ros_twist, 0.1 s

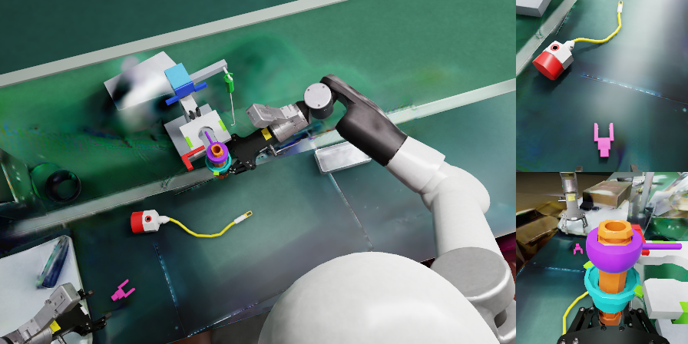R 463 -45 184, 4 96 -29, 100 -4 1, 26. L 355 364 60, 10 -57 -81, -98 -18 1, 60. Camera 153 50 1059, 28 -17 -95, -52 -86 0

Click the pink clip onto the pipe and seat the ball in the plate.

right_twist: {linear: {x: 0.070, y: -0.014, z: 0.007}, angular: {x: -0.08, y: 0.06, z: 0.00}}
right_gripper: {position: 0.000}
left_twist: {linear: {x: 0.007, y: -0.033, z: -0.047}, angular: {x: 0.00, y: 0.00, z: 0.00}}
left_gripper: {position: 0.033}
